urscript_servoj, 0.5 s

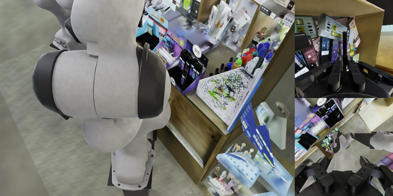R joints -1 -40 0 -134 0 92 44, 184 -102 429, -1 -3 -100, -54 -84 3, 85. L joints -28 70 14 -99 1 121 63, 190 51 -211, 5 76 -65, 5 64 76, 11. Camera -125 -739 925, 27 52 -81, 88 -47 0
servoj([-0.0181, -0.7005, 0.0014, -2.3359, -0.0079, 1.6103, 0.7722]) # right
rq_move(0) # right
servoj([-0.4831, 1.2221, 0.2519, -1.7282, 0.0238, 2.1036, 1.1019]) # left
rq_move(223) # left

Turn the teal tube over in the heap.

servoj([-0.4912, 1.2312, 0.2587, -1.7184, 0.0223, 2.0965, 1.1097]) # left
rq_move(255) # left
